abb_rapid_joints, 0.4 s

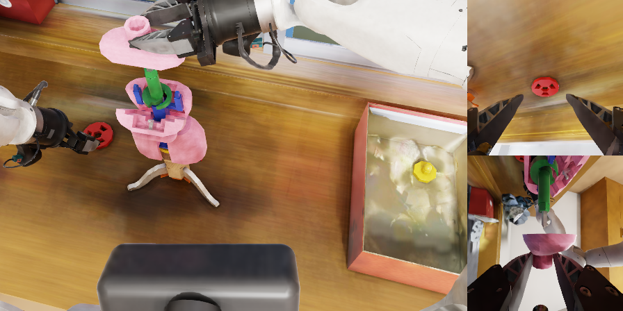R joints 21 -53 -18 -89 -85 -4 -46, 423 109 438, -7 97 -25, -100 -8 -1, 32. L joints -29 -51 86 -84 67 0 18, 499 319 58, 43 -26 -87, 52 85 0, 82. Camera 0 -25 854, 49 2 -87, 2 -100 -1
T_ROB_R: MoveAbsJ [21.4,-53.0,-17.9,-89.3,-85.3,-4.2,-45.9], vmax, fine, tool0;
T_ROB_R: g_MoveTo 32.5;
T_ROB_L: MoveAbsJ [-28.6,-50.8,86.0,-84.4,66.9,-0.3,17.7], vmax, fine, tool0;
T_ROB_L: g_MoveTo 81.8;

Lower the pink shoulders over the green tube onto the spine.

T_ROB_R: MoveAbsJ [21.3,-52.6,-18.4,-90.3,-85.7,-4.3,-44.8], vmax, fine, tool0;
T_ROB_R: g_MoveTo 0.0;
T_ROB_L: g_MoveTo 82.0;
